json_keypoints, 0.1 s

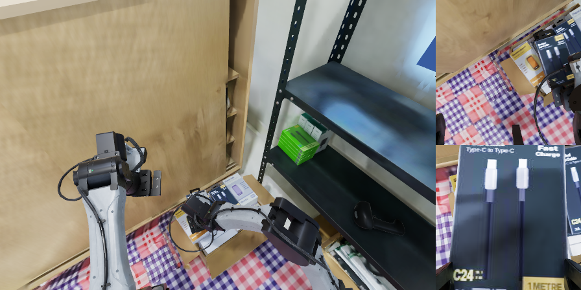R 301 126 394, 45 16 -88, 35 -94 1, 83. L 272 291 688, 44 -1 -90, 0 -100 1, 98. Camera -90 72 1264, 66 -1 -75, -4 -100 -2
{"right": {"points": [246.2, 107.0, 498.8, 282.3, 174.8, 393.1, 318.7, 78.0, 394.0]}, "left": {"points": [219.3, 292.3, 795.5, 272.0, 232.4, 688.2, 272.5, 350.6, 687.5]}}

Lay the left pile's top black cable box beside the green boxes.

{"right": {"points": [246.2, 76.2, 530.4, 296.3, 123.4, 427.2, 314.8, 63.0, 427.9]}, "left": {"points": [219.3, 292.3, 795.6, 272.1, 232.4, 688.3, 272.5, 350.6, 687.6]}}
